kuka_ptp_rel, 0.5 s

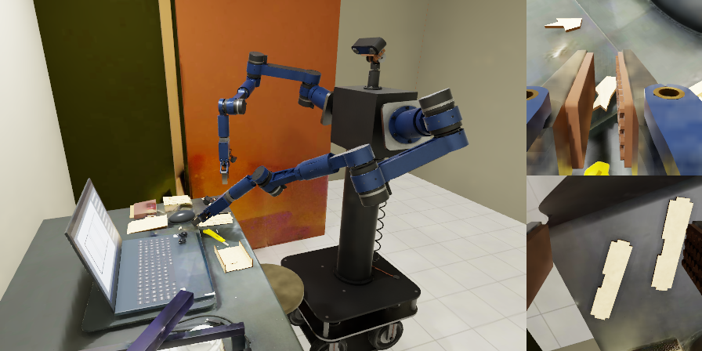R joints 3 53 -81 -78 -77 77, 503 -245 103, 0 1 -100, 34 94 1, 59. L joints 16 81 -57 -36 25 -65, 675 -7 42, 62 -45 -65, -58 -82 1, 10. Camera 824 1152 641, -32 -88 -34, -94 34 0

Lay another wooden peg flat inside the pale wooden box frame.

R: GRIP(60.3)
L: PTP_REL {A1 -0.03, A2 -8.22, A3 -12.76, A4 4.90, A5 6.04, A6 -7.47}
L: GRIP(7.3)
